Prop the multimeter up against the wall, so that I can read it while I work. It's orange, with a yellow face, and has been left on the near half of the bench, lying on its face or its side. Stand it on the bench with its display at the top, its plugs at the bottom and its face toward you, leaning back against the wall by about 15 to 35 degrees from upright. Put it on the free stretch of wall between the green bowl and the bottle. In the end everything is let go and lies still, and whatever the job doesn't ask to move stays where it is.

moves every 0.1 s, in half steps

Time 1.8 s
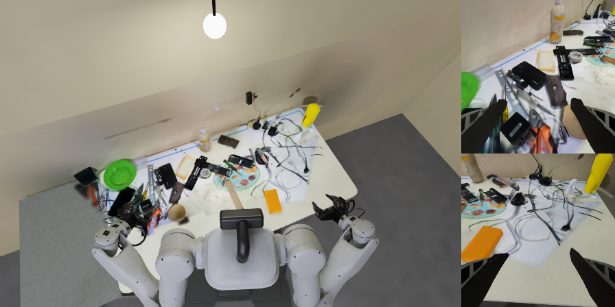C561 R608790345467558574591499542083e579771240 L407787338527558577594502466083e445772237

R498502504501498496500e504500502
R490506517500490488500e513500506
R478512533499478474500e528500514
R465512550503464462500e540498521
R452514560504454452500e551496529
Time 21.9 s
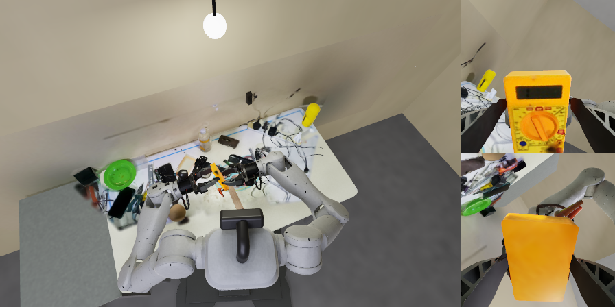C561 R491760356404503472522447418068e605756314 L490753361593485535522447418083e416767260

L508498501
L508498501
L510498501
L506498501500500500460
L502498500500500500460
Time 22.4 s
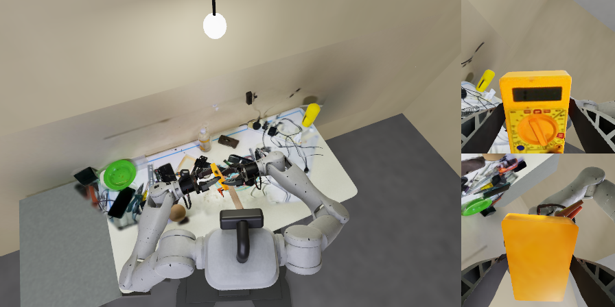C561 R491761356404503473522447418068e605756314 L491753361593485535522447418069e417767260

L500498500500500500460
L500500500500500500460
L500500502500500500460
L500500502500500500460
hold
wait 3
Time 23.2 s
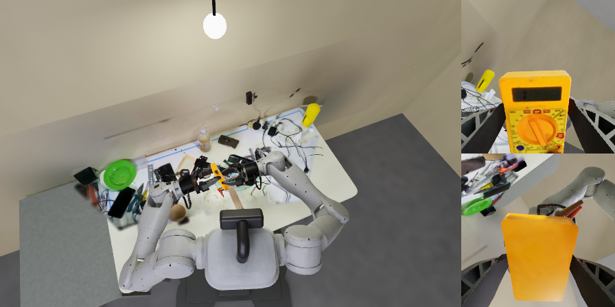C561 R491760356404503473522447418068e605756314 L492752361593485535522447418068e417767261

R500500498500500500516
R500500498500500500516
R500500500500500500513
R501504504
R501504504
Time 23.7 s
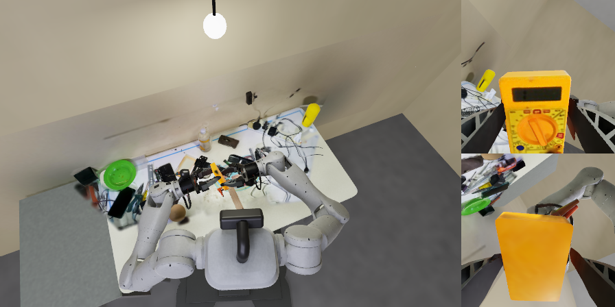C561 R491760355404502472523447418082e605756314 L491753362593485535522447418068e417767261

R499504504
R499504504
R514492516
R529480528
R550460549
R563446559
R563446561
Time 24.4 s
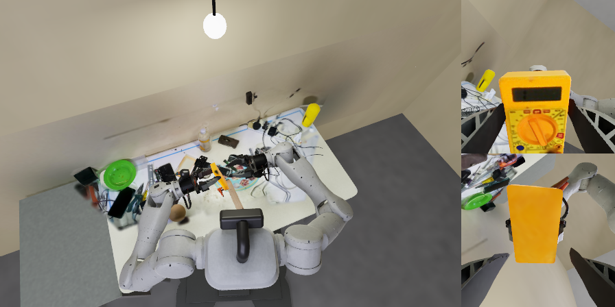C561 R500752363404502471523447419082e607752316 L491753362593485535522447418068e417767261

R556452554
R530474532
R510494515
R501504504
R499504504
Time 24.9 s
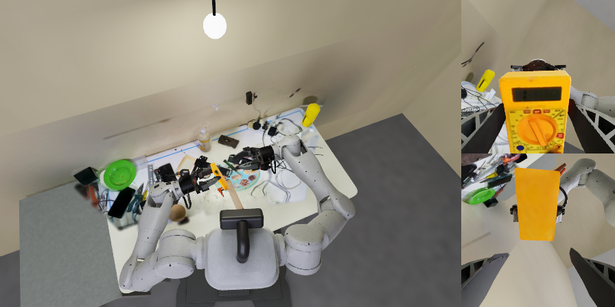C561 R507746369404502472523447418082e608748319 L491753362593485535522447418068e417767261

R500502502
hold
R502502502
R501504504
R501504504
R502502502
hold
hold
R499504504
R499504504
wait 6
L482524528496490516490e495498505
L432574590488468547490e483490520
L372598633485450571490e474482533
L369570610488456559490e476484529
L433520550499480526490e488492515
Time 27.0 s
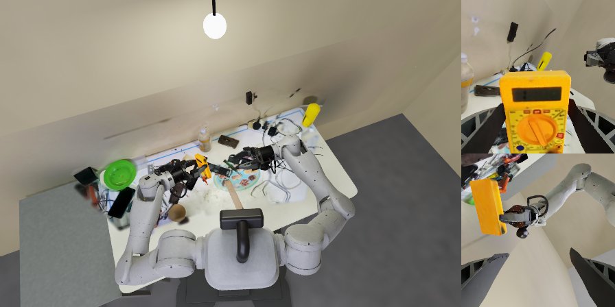C561 R506746369404503473522447418082e608748319 L471769383577524559563457436068e413765265

L484504512501496506490
L498504502
L498504500
L498504500
L498504500
L498504500
L498504500
L498502500
L491506509500496500490e502502502
L474520533499486504490e509510509
L449538564499474510490e520520519
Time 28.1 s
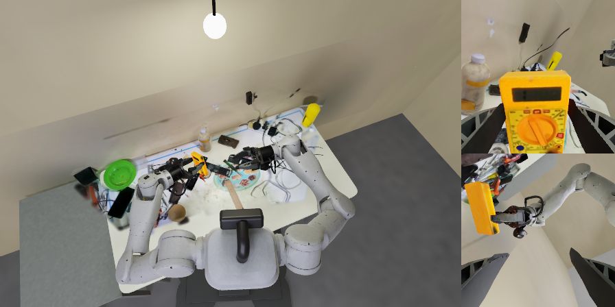C561 R506746369404503473522447418082e608748319 L466772388571528565570460441068e414766267

L430550586498462514490e529528528
L412560602496452516490e538532537
L402566606496448518490e546536546
L396570604495446520490e551536555
L401570594493446521490e557532562
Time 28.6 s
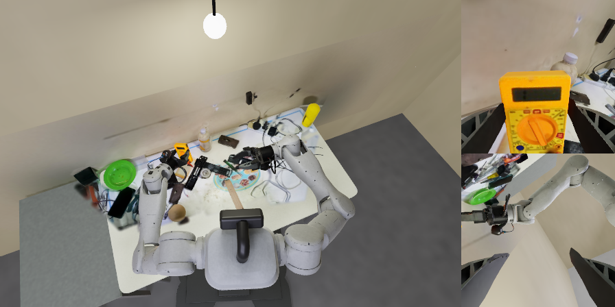C561 R506746369404503473522447418082e608748319 L439791413528541587595474482068e425774277

L411566583491446521490e560526566
L424556571491450521490e562520568
L442544559489456521490e560514568
L460528547491460521490e556508566
L475514537493468519490e551502557
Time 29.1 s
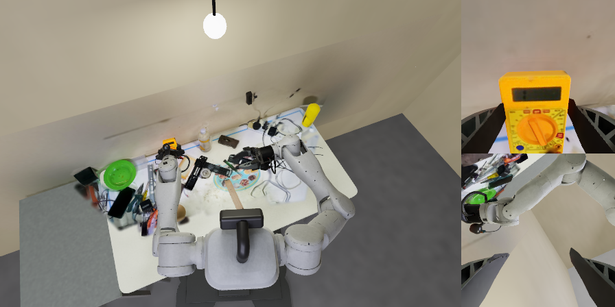C561 R506746369404503473522447418082e608748319 L420805427480550584597496525068e438778292

L488506529494476517490e542498548
L493500521496482514490e531496538
L502496514499490508490e521498523
L503496506e509498511
L501496504
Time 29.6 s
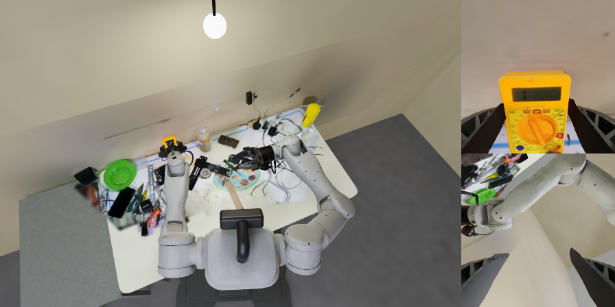C561 R506746369404503473522447418082e608748319 L419805430467550580593505536068e445778299

hold
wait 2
L500500502
L498504504
L498506504
L499504504
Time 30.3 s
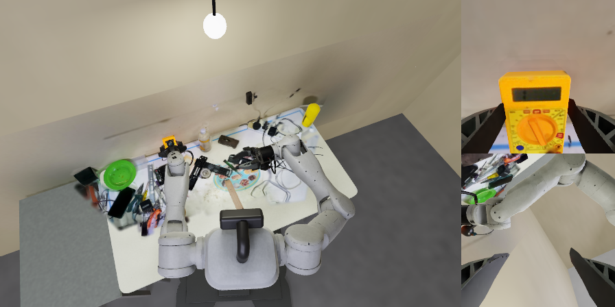C561 R506746369404503473522447418082e608748319 L419806431466550580593505536068e445778299

L501504504
L499504504
L499504504
L499504504
L499504506
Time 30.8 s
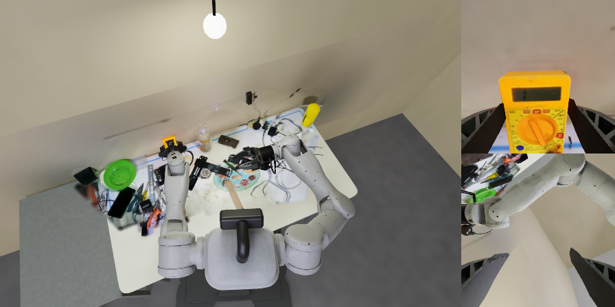C561 R506746369404503473522447418082e608748319 L418808432466550580593505536068e445777300

L499506506
L499504504
L499504504
L499504504
L498506504
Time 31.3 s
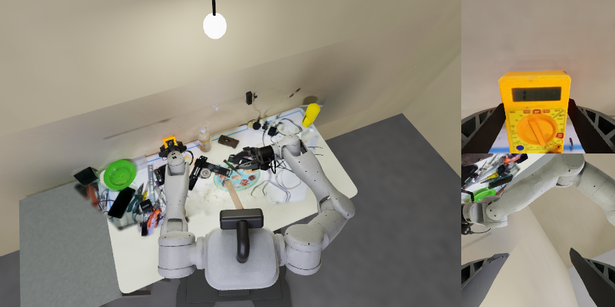C561 R506746369404503473522447418082e608748319 L418809433466550580593505536068e445777301

L498506504
L499504504
L502508502
L500500500
L500500500
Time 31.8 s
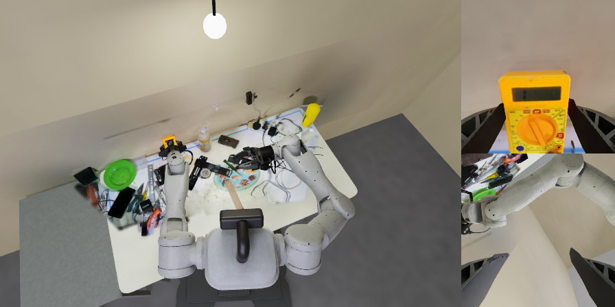C561 R506746369404503473522447418082e608748319 L418809433466550580593505536068e444777301

hold
hold
hold
L500500500502500500515
L500500500502500500515
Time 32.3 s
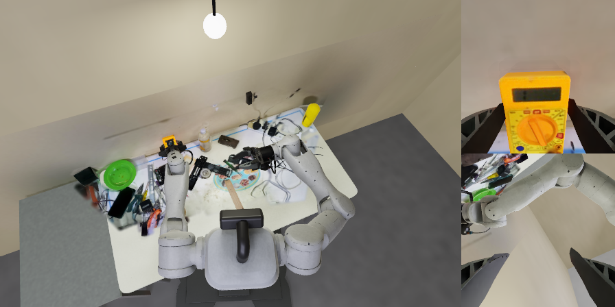C561 R506746369404503473522447418082e608748319 L418809434466549580593505536075e444777301

L500502498500500500513
L500504498
L500504498
L500504498
L500504498
L503498490
L507490481
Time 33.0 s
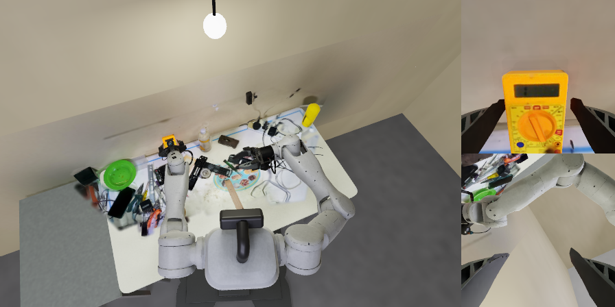C561 R506746369404503473522447418082e608748319 L418808433466549580593505536082e444777300

L515472466
L522462452
L527456445
L528456441
L523466450
